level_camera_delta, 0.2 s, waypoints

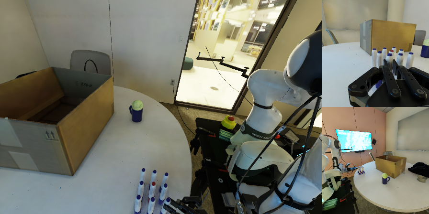R 85 445 172, -88 -3 47, 47 -2 88, 17. Camera 553, 7 53 85, 99 -14 0

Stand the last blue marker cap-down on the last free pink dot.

R496506498498499499483
